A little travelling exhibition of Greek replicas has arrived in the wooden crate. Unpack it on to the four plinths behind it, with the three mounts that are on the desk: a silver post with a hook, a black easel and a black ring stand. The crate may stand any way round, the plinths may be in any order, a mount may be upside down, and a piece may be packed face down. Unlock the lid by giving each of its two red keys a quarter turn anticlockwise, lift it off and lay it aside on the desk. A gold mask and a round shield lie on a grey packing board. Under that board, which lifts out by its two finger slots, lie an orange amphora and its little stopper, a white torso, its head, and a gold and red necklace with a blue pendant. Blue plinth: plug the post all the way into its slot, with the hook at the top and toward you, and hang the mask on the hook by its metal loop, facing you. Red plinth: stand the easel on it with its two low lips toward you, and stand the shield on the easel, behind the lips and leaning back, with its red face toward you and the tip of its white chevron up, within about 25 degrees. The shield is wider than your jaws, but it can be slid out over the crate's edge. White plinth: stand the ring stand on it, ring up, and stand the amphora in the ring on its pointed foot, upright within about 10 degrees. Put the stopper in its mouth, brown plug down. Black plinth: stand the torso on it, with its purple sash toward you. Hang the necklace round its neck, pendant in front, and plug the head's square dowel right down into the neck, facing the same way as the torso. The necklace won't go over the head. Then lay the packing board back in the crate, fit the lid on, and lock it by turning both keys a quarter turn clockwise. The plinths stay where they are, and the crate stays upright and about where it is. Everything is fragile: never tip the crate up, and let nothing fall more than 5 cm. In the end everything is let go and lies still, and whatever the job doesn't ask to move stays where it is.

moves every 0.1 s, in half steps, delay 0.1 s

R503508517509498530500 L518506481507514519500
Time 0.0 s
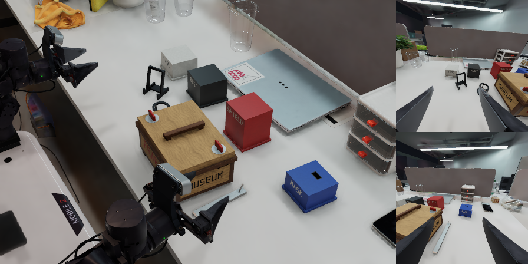C541 R508671413574493567567497425087 L432678532585505552552492415087

R506516531517498557500 L537512462515528539500
R507512540521502574500 L550504447520540549490
R505510547519504575500 L552498443519544551490
R504510551517506576485 L551496445519546551481
R503510553514510577485 L550500447518546553486
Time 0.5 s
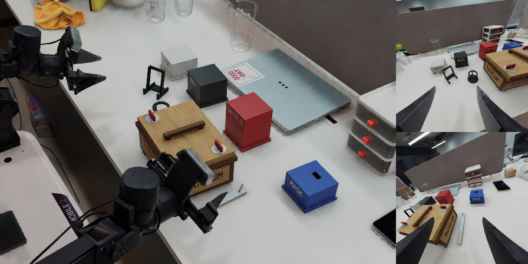C541 R508675424568525569558539428080 L443680520590535526522515404071

R503508553511516577480 L547500447519548554481
R502510552508520578487 L544500448519548554487
R501512549505526575482 L540502447518548553482
R499512548502530573488 L538504451518546553488
R501512546498534571483 L535504454518546553483
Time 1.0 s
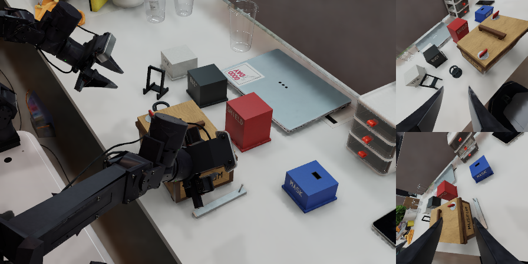C541 R509677437552560561513565425051 L455680507572569500474527407041

R500514543495538569488 L532506456519546554488
R498516542492542567482 L529508457518546555491
R498516539488546564488 L525510459518546555500
R498518532483550561492 L526512462518546553500
R497520529478554558500 L527512463518546553500
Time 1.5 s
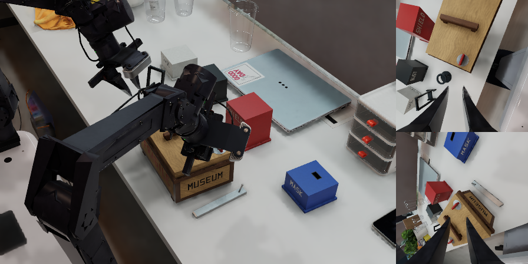C541 R510679450532585541457552426027 L466681496535593490432518429027

R498522528476556551500 L526514464517542547500
R498522525472556546500 L523516469514536540500
R501522520473552537500 L517512478511526531500
R502522518473548530500 L516510484509520523500
R503518514478536522500 L503504492506512513500
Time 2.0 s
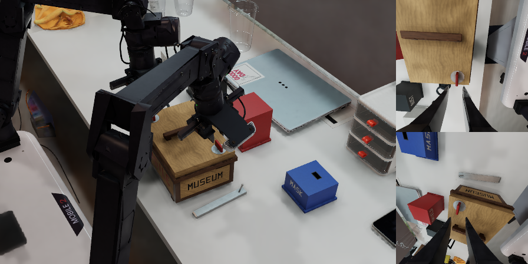C541 R512683460513598514418519446026 L475685488506600494413502451027

R502514508483526515500 L493500500503504507500
R498504499490514508500 L489496505
R496502492495506504500 L495494504
R496498492 L495494504
R496498492 L493494503
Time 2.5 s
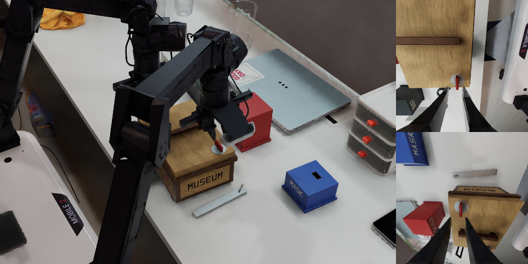C541 R513685462508599507412511454026 L474685488503600494412500452027

R496498492 L493498503
R496498492 L496498502
R497498493
R499498494
hold
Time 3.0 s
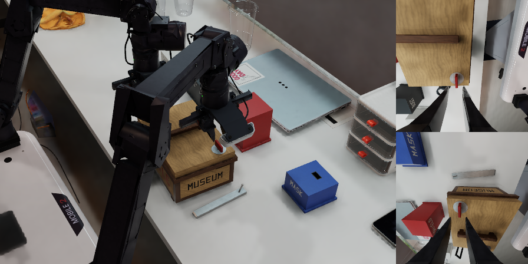C541 R512685461508599506412510454026 L474685488503600495412500452027

hold
hold
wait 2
R501516503 L504516498501502498500
R504534505 L508534496501502496500
R506536506 L506534494
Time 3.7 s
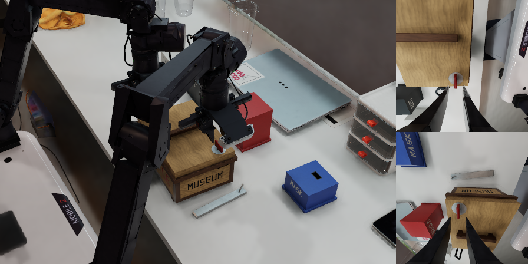C541 R512688461507600505411509454026 L473688488502600495412500453027

R504528505 L506524494499502497500
R504514505503502499494 L505510496499502497493
R504502505503502499494 L505504496500500500493
R503498502 L504502498
R502498504
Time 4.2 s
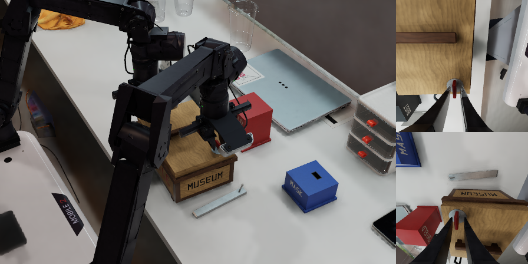C541 R512692461507600505411509455021 L474691488503600495412501453021

R502500504 L501504498
R502500504 L501504498
R502500504501500498491 L501502498500502500492
R502500501500500500491 L501502498500502500492
R502500501500500500495 L503500499500500500495
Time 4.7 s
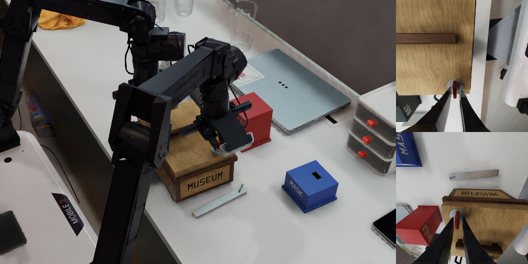C541 R512692461507600506411509455013 L474691487503600495412500453013

hold
hold
hold
R501502498498500499493 L500500500500500500494
R498502499498500499493 L500500500500500500494
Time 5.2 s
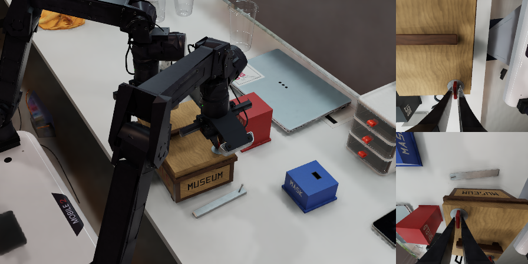C541 R512692461508599506411510455007 L474691487503600495412500453008

R501500498
hold
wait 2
R501502498497480498500 L500500500498480499507
R501500498495460497500 L500500500498460499500
R501500498493442496500 L502500501498442499500
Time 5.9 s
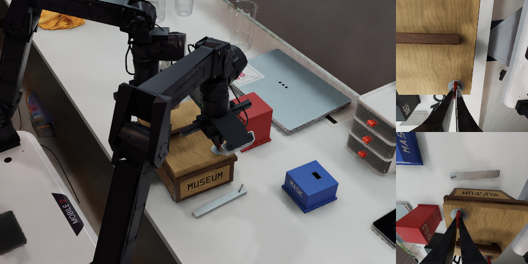C541 R512691461508600506416510447007 L474691487504600495417500445006

R501502498494434494500 L502500501498434499500
R501502498493426493500 L500500500498426499500
R502500501493422493500 L500500500498422499500
R503500499493420493500 L499500502498422499500
R503500499493422493500 L499500502498422499500
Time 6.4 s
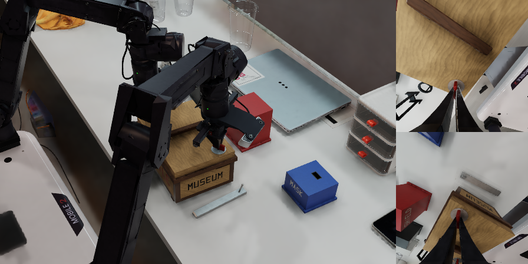C541 R512692461508600506457509410007 L474691488506600497458500409006

R502500501493424493500 L499500502500424500500
R502500501494426494500 L497500501500428500500
R503502502494426494500 L497500501500428500500
R503502502494424494500 L497500501498424499500
R501500503494430494500 L497500501498430499500
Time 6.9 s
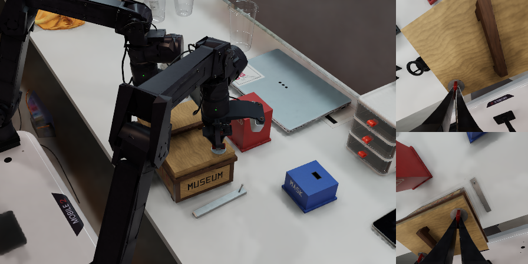C541 R512691460508600506513505401006 L474691488507600501514500401006

R502500504494436494500 L498500499497436501500
R502502504496450495500 L498500499499450502500
R503500502498460496500 L498500499500460500500
R502500504499476497506 L498500499500476500500
R502500504501488498500 L498500499500490500500
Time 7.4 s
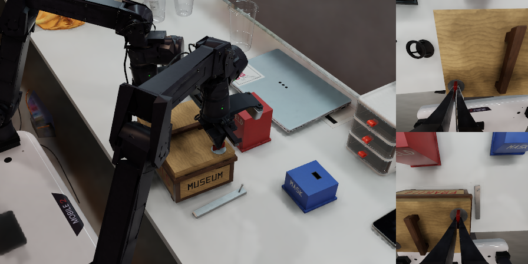C541 R513691460508600505546501411006 L474691488506600503548500412006

R502502504
hold
R501500503501496498520 L497500501500496500521
R501500503500496500520 L497500501500496500521
R501500503502500501512 L500500500500500500512
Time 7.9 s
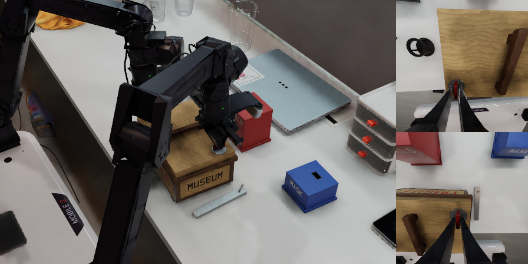C541 R513692460509599505549500413024 L474691488505600503550500413025

hold
R498498503
hold
hold
R497474498 L498474499
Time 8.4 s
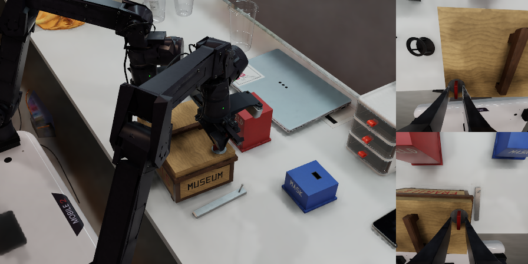C541 R513692461508599506549501413025 L474691488505600503550500413026

R495448497 L497448498
R496460495 L496460499
R494488494 L493486500
R494504494 L494500501
R497502498
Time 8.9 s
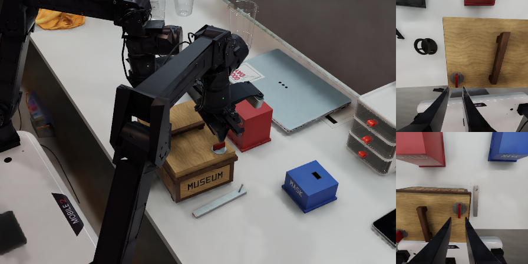C541 R513685460509599507548502413025 L474685488506600503549500413026

hold
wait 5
L501476520487508487500
L502452540476518472500
R476482515501504491506 L484438571475522455513
R450462529504510483506 L465440585479522448513
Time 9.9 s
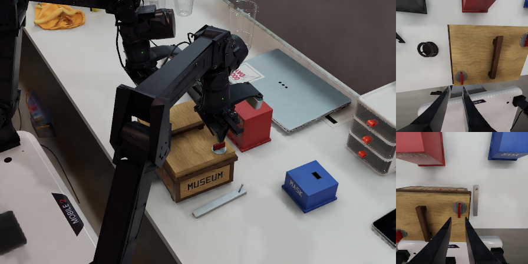C541 R511685461510599506547500412027 L471678496520598491543483411032

R421472550508508481510 L447450583492524444517
R412490559511506481508 L442460577501524438511
R431506550508504484500 L435470562513526437515
R451510534506502487500 L433476557523524436510
R484506516504504491500 L434486545533522440507
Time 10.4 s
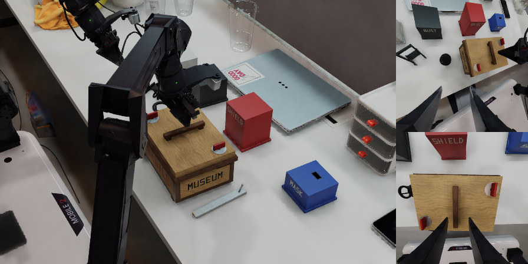C541 R491683472521597511547500412037 L453670514559580487519470407057

R503502507502504494500 L433494539539518445500
R509500501 L444500530541514453500
R509500501 L453502524540512462500
R509498501 L467502517532508473500
R507498500 L478502512525506481500
